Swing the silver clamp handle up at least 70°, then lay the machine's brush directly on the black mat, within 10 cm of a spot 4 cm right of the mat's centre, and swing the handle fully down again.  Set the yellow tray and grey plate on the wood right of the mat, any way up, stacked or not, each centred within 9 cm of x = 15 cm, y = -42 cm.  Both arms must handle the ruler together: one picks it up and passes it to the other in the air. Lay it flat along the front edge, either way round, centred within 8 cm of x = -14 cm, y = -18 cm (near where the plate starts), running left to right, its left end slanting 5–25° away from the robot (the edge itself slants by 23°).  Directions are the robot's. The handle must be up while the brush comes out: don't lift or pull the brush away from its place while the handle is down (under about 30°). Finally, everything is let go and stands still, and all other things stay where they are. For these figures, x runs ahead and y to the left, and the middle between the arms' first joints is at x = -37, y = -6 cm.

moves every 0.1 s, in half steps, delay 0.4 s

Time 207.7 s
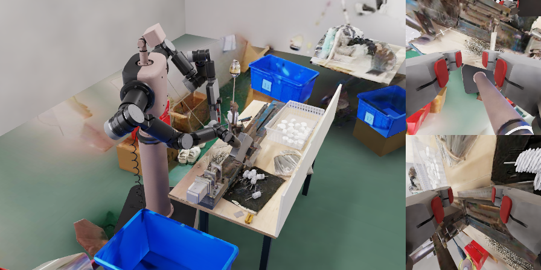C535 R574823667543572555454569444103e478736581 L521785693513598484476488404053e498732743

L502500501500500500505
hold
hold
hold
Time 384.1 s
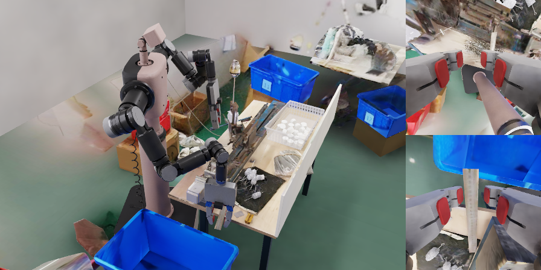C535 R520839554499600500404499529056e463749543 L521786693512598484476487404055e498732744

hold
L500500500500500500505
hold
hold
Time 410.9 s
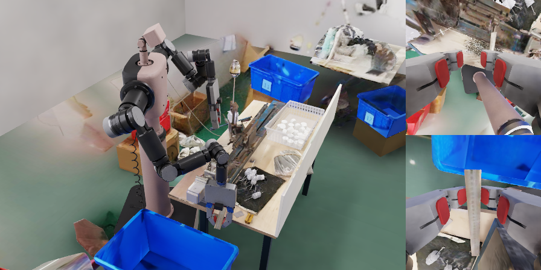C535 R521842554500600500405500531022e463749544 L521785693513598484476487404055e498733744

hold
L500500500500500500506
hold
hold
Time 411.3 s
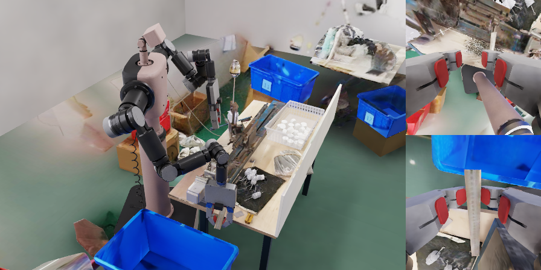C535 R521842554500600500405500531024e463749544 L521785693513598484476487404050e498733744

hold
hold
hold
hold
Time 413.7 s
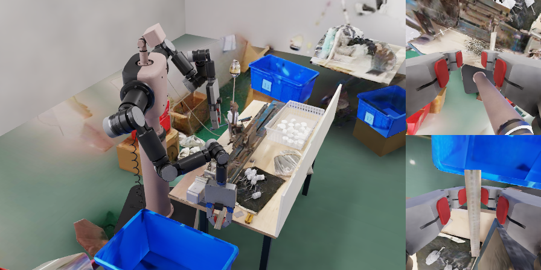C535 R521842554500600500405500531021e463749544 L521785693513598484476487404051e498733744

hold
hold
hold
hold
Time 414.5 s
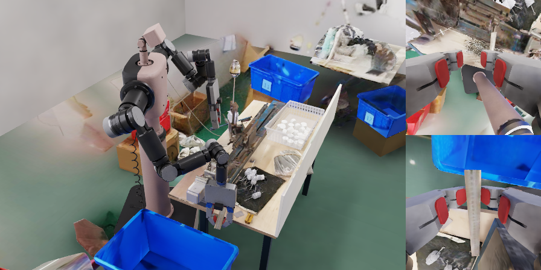C535 R521842554500600500405500531024e463749544 L521785693513598484476487404056e498733744

hold
L500500500500500500505
hold
L500500500500500500506
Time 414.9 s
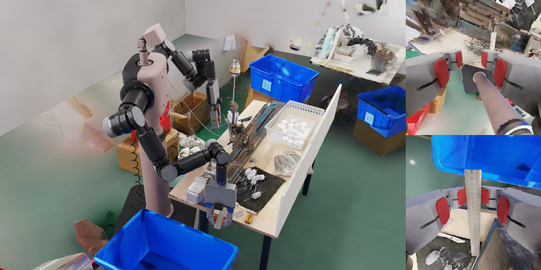C535 R521842554500600500405500531023e463749544 L521785693513598484476487404051e498733744

hold
hold
hold
hold
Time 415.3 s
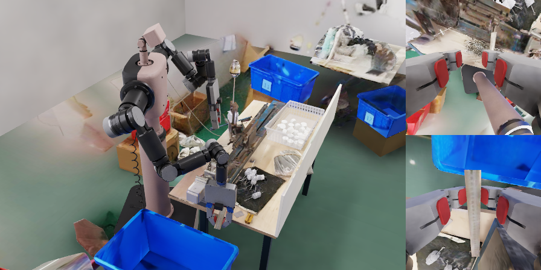C535 R521842554500600500405500531021e463749544 L521785693513598484476487404051e498733744

R500498500500500500494 L500500500500500500506
hold
hold
hold
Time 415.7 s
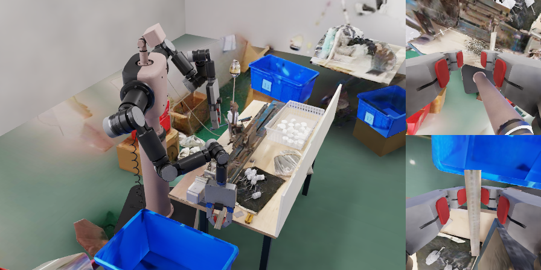C535 R521842554500600500405500531023e463749544 L521785693513598484476487404056e498733744

hold
L501500498500500500505
hold
L500500500500500500505
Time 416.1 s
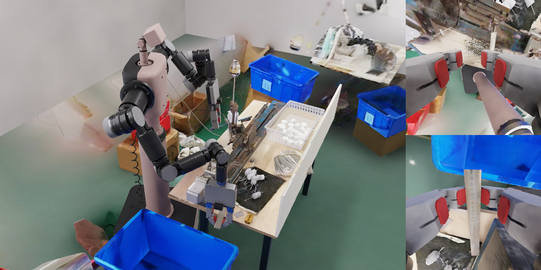C535 R521841554500600500405500531014e463749544 L521785693513598484476487404052e498733744

hold
R499500502500500500505
R500500500
hold
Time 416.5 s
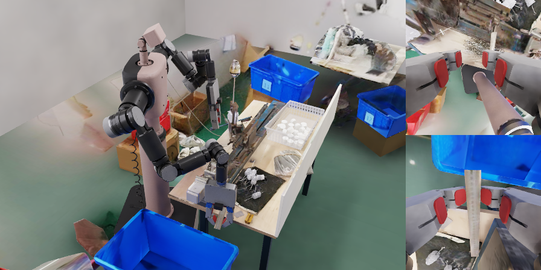C535 R521841554500600500405500531016e463749544 L521785693512598484476487404050e498733744

L500500500500500500507
hold
R500500500500500500506
hold
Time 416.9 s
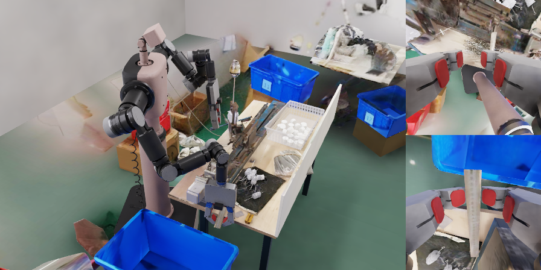C535 R521841554500600500405500531018e463749544 L521785693512598484476487404055e498733744

hold
L500500500500500500505
hold
R500500500500500500507 L500500500500500500505
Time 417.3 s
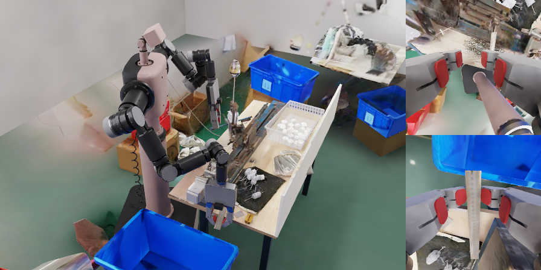C535 R521841554500600500405500531013e463749544 L521785693512598484476487404052e498733744

hold
hold
hold
hold
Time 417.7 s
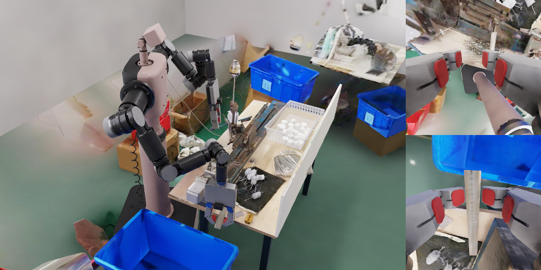C535 R521841554500600500405500531020e463749544 L521785693512598484476487404052e498733744

R500500500500500500507 L500500500500500500506
hold
hold
hold
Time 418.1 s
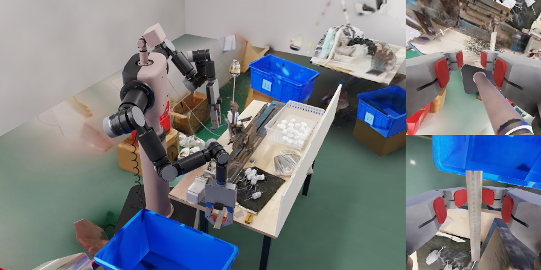C535 R521841554500600500405500531017e463749544 L521785693512598484476487404056e498733744

hold
R500500500500500500507 L500500500500500500505
hold
L500500500500500500506
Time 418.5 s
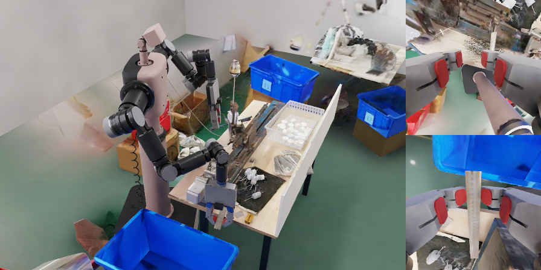C535 R521841554500600500405500531014e463749544 L521785693512598484476487404051e498733744

hold
hold
R498500499500500500507
hold
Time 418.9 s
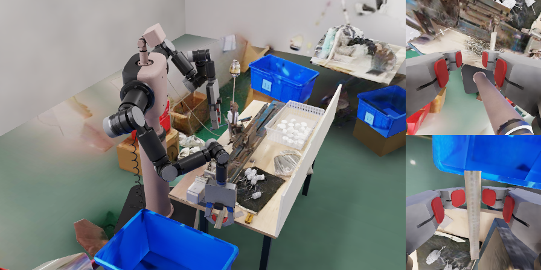C535 R521841554500600500405500531019e463749544 L521785693512598484476487404050e498733744

L500500500501500498507
hold
hold
R500500500500500500506
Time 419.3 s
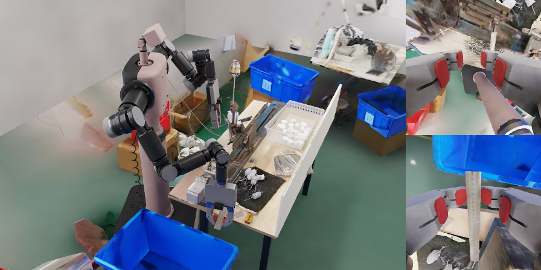C535 R521841554500600500405500531013e463749544 L521785693512598484476487404055e498733744

hold
R498506499 L502500501500500500505
R498506499
R498502499 L500500500500500500506
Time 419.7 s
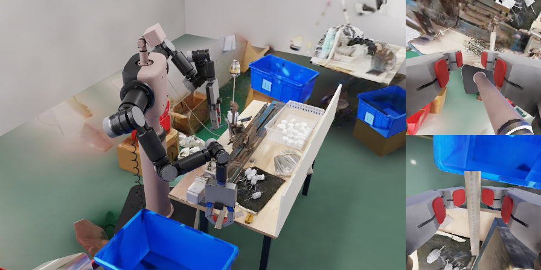C535 R521840554500600499405500530019e463749544 L520785693513598484475487404051e498732744

hold
hold
R500500500500500500505
hold
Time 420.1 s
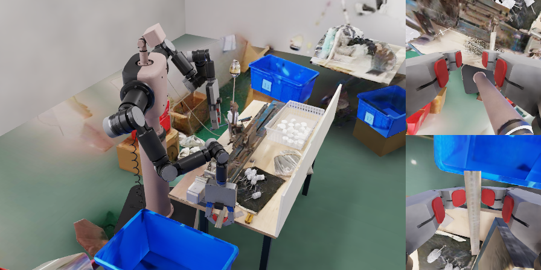C535 R521841554500600500405500531018e463749544 L520785693513598484475487404051e498732744

R500500500500500500505 L500500500500500500506
hold
hold
hold
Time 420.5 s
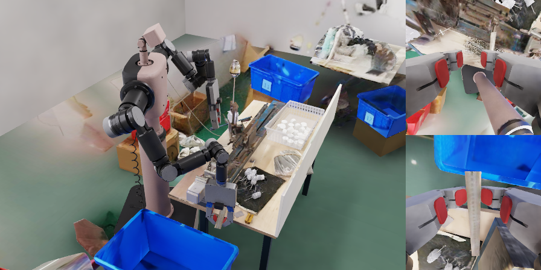C535 R521841554500600499405501530017e463749544 L520785693513598484475487404056e498732744

hold
L500500500500500500506
hold
R500500500500500500505 L500500500500500500506
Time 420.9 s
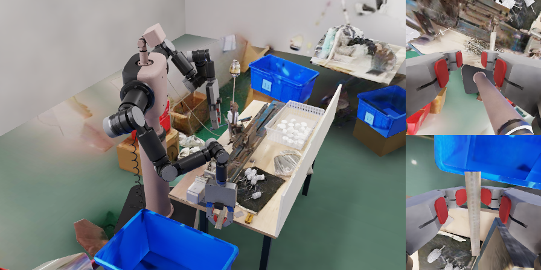C535 R521841554500600499405501531014e463749544 L520785693513598484475487404050e498732744

hold
hold
hold
hold
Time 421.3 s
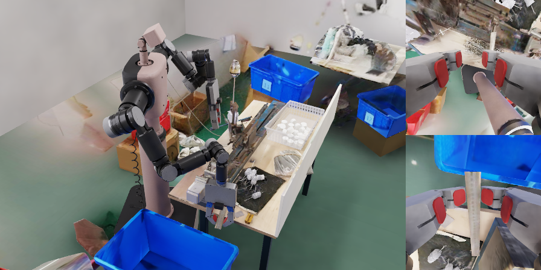C535 R521840554501600499405501531018e463749544 L520785693513598484475487404051e498732744

L500500500500500500506
hold
R500500500500500500506
hold
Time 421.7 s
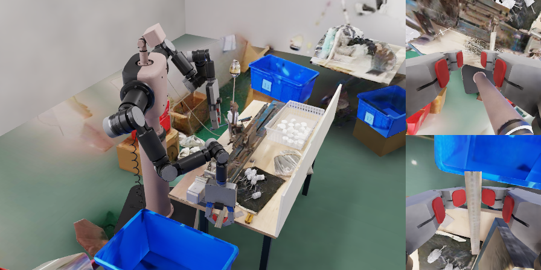C535 R521841554500600499405501531019e463749544 L520785693513598484475487404056e498732744

hold
L500500500500500500506
hold
R500500500500500500507 L500500500500500500505
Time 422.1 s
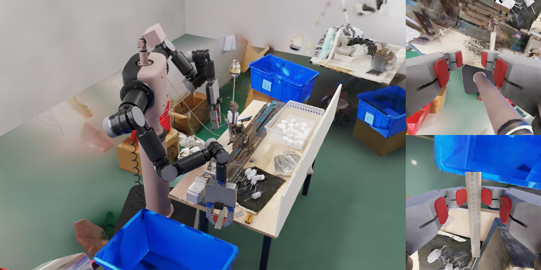C535 R521841554500600499405501531014e463749544 L520785693513598484475487404051e498732744

hold
hold
hold
hold
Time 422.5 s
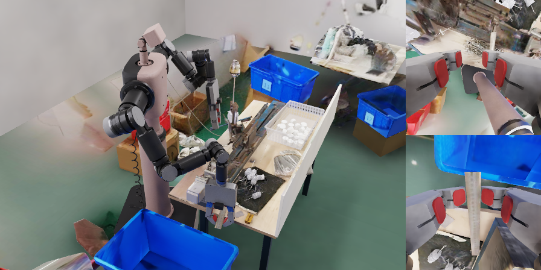C535 R521841554501600499405501531019e463749544 L520785693513598484475487404052e498732744

L500500500500500500506
hold
R500500500500500500505
hold
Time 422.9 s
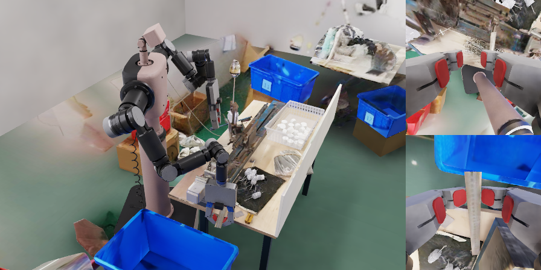C535 R521841554501600499405501531018e463749544 L520785693513598484475487404056e498732744

hold
L500500500500500500506
hold
R500500500500500500506 L500500500500500500505
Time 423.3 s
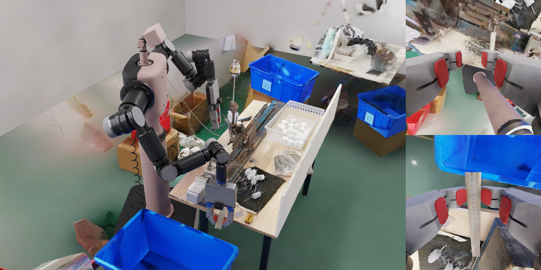C535 R521840554501600499405501531014e463749544 L520785693513598484475487404050e498732744

hold
hold
hold
hold
